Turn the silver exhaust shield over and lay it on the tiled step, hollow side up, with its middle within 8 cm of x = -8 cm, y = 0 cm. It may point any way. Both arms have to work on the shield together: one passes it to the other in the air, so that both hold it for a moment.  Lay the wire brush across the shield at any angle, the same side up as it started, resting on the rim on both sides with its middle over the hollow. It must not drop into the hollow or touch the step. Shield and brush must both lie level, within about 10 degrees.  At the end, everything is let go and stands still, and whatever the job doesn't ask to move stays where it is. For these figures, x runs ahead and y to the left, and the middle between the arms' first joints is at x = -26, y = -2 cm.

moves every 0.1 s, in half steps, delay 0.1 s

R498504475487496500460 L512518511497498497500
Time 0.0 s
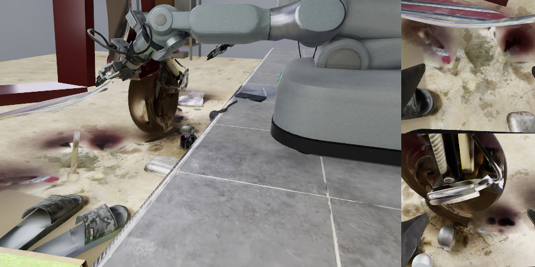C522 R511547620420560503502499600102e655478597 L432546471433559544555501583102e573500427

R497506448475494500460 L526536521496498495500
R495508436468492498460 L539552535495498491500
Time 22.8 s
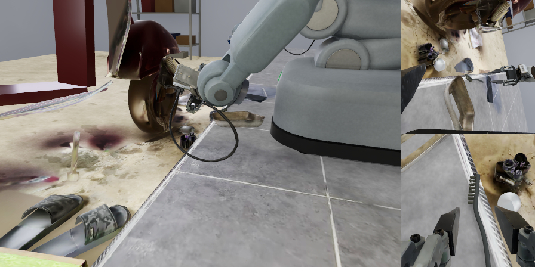C522 R536578574476585453416506554040e619458636 L499551473480528594531411533101e568459382

R499502522505490502500
R498502520505490502500
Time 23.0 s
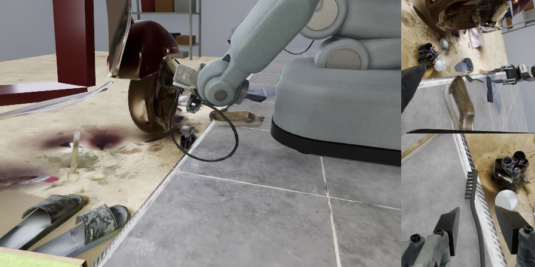C522 R535578576477585453413504550040e619458636 L499551473480528594531411533101e568459382

R499504522505492502500
R500502519505492502500
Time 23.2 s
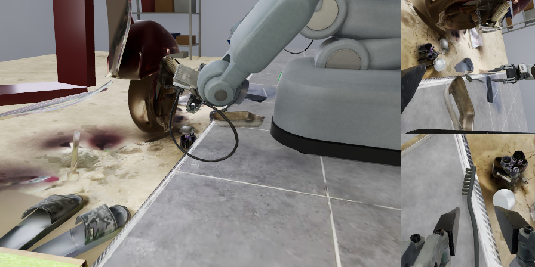C522 R535579577478586454412502547040e618457637 L499551473480528594531411533101e568459382

R501502521505492502500
R499502515
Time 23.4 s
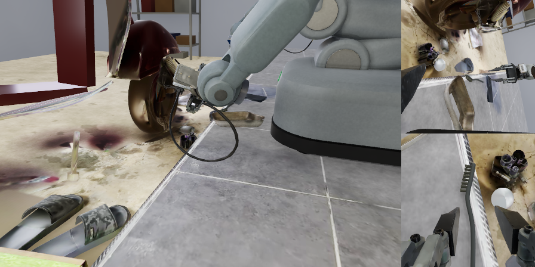C522 R535579579478586455410500544040e618457637 L499551473480528594531411533101e568459382

R501502508
R502502506
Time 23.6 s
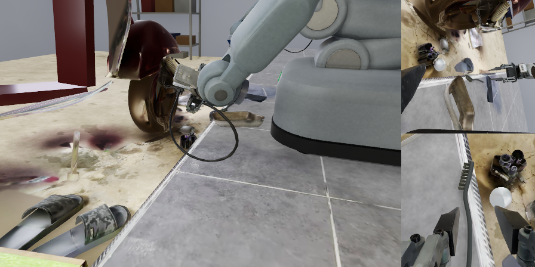C522 R535579580478587455410500544040e618457637 L499551473480528594531411533101e568459382

R501500504
hold
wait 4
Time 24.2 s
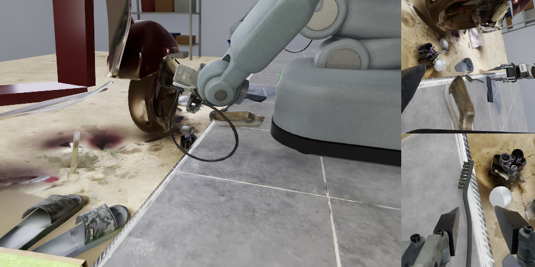C522 R535579580478587455410500544040e618457637 L499551473480528594531411533101e568459382

hold
hold
R509526501500500500488
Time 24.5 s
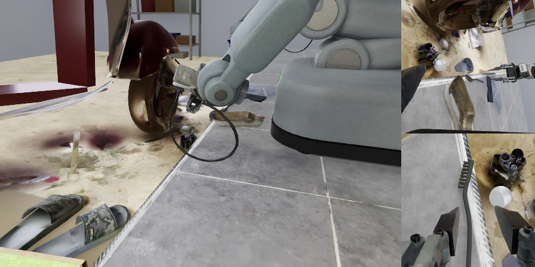C522 R535579580478587455410500544040e618457637 L499551473480528594531411533101e568459382

R515550501500500500488
R519562500499502498491
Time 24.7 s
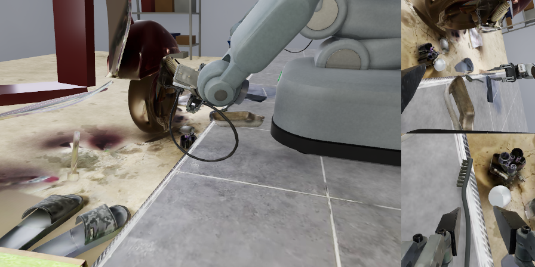C522 R536583580478587455410499543031e617459636 L499551473480528594531411533101e568459382

R515554501
R510544503
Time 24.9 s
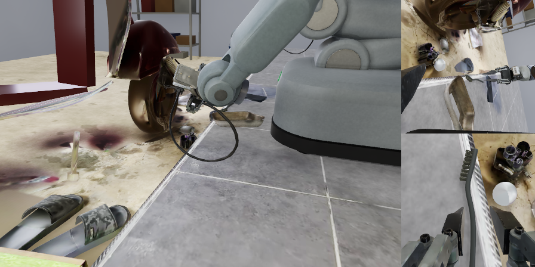C522 R537588580478586455410500544029e617462634 L499551473480528594531411533101e568459382

R509536501
R506522500
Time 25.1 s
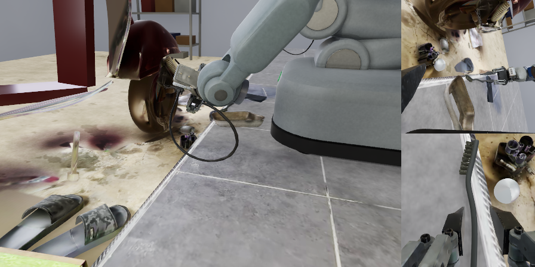C522 R538592581478587455410500544029e616463634 L499551473480528594531411533101e568459382

R504518499
R501520497
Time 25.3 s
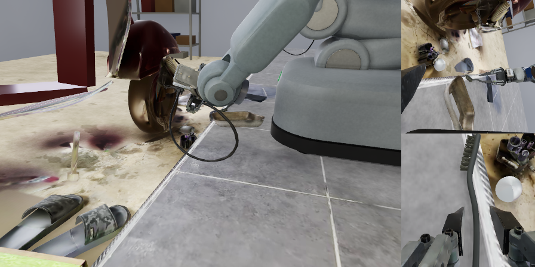C522 R538593581478587455410500544029e616465633 L499551473480528594531411533101e568459382

R503520497
R504518499
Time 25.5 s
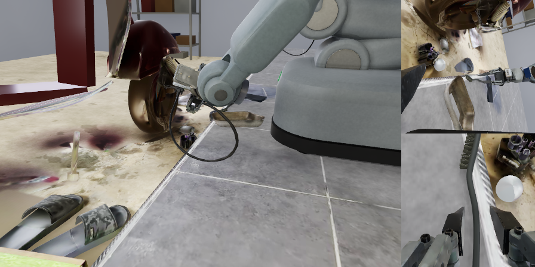C522 R538595581478587455410500544029e615466632 L499551473480528594531411533101e568459382

R504518499
R503518497
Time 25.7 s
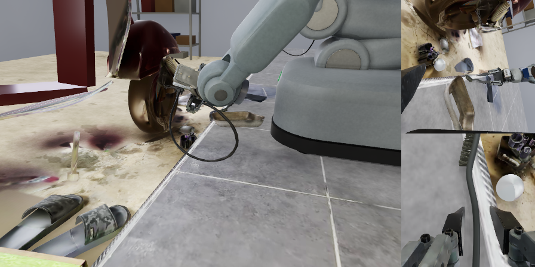C522 R538597581478587455410500544029e615467632 L499551473480528594531411533101e568459382

R503514497500502500471
R502508499500502500471
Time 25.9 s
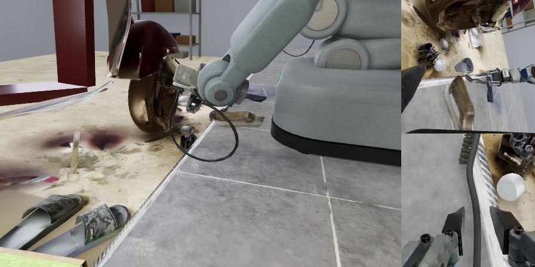C522 R538598581478586455410500544018e615467631 L499551473480528594531411533101e568459382

R504506499502500499483
R502504499502500499494
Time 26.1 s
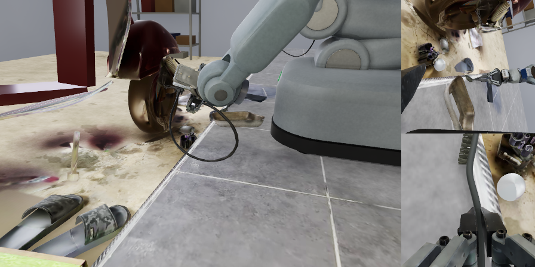C522 R538598581478587455410500544007e615467631 L499551473480528594531411533101e568459382

R502504499500500500494
R502504499500500500494
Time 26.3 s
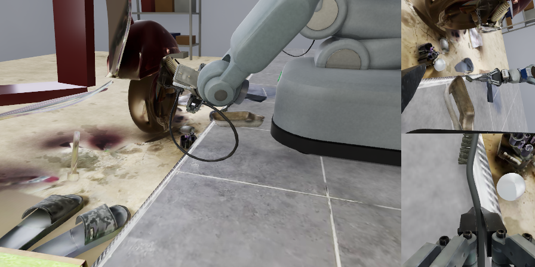C522 R538598581478587455410500544007e615467631 L499551473480528594531411533101e568459382

R502504499
R502504499
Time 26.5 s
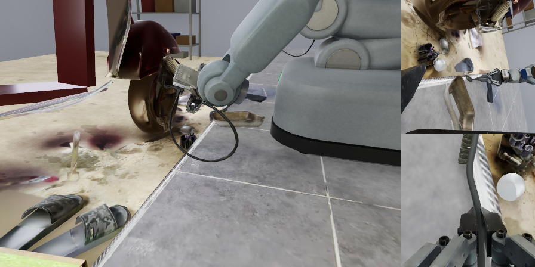C522 R538598581478587455410500544007e615467631 L499551473480528594531411533101e568459382

R502504499
R502504499
R502482493
R502458489
R498438456498492501494
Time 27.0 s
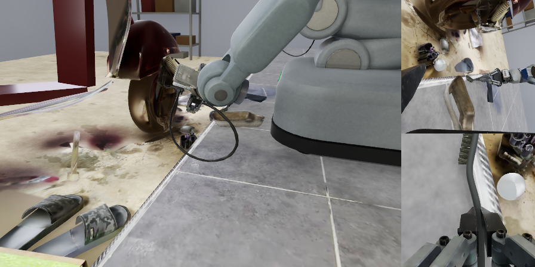C522 R539595580478587456410500544007e616465632 L499551473480528594531411533101e568459382

R492430429498484501494
R490442415498482501494
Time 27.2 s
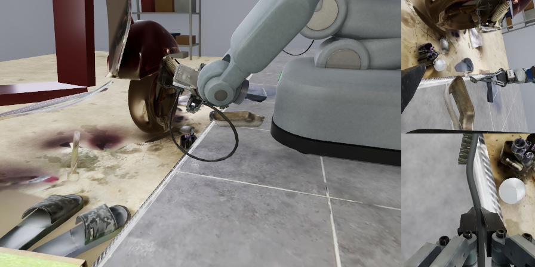C522 R539588574481587455408501540007e616464634 L499551473480528594531411533101e568459382

R491458423499482503494
R494472428498484501494
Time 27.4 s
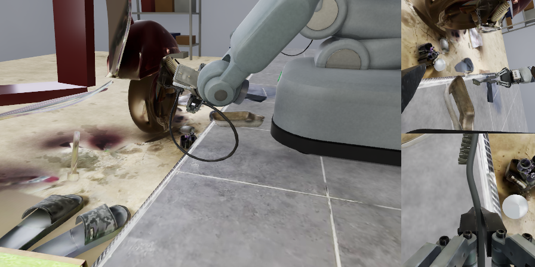C522 R538584567484587454406500534007e614464634 L499551473480528594531411533101e568459382

R494478426498484501494
R493484424498484501494
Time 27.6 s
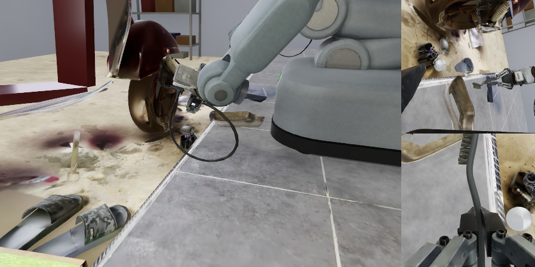C522 R537583560486587453404500529007e612466633 L499551473480528594531411533101e568459382

R496486425498486501494
R494492426498484501494e480534477
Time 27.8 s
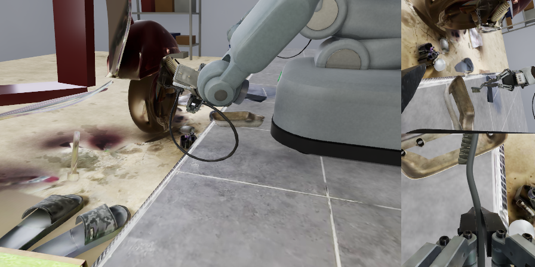C522 R537582553489587453403501524007e610469631 L499551473480528594531411533101e568459382

R495496424498484501494
R492498427498486501494
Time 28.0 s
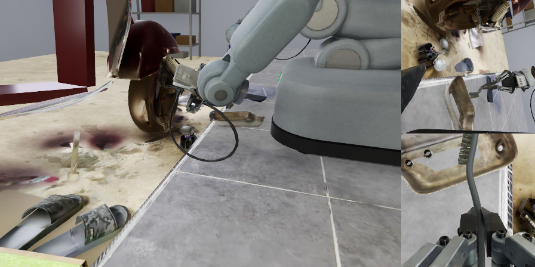C522 R536581545491587452402500518007e607472628 L499551473480528594531411533101e568459382

R496508434498488501494
R495514442498490501494
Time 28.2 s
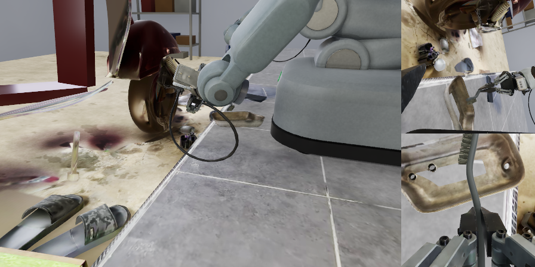C522 R536582538493587451401500513007e604476626 L499551473480528594531411533101e568459382

R499516454500492500494
R498512463500494500494
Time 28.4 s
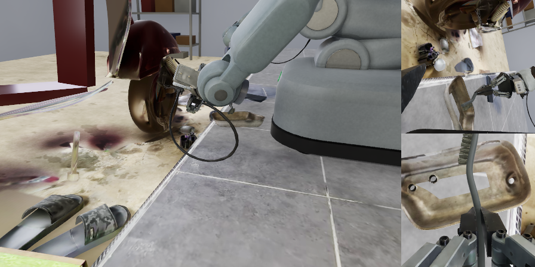C522 R536583534495587451401500511007e602478624 L499551473480528594531411533101e568459382

R499508473
R499512484500498500494
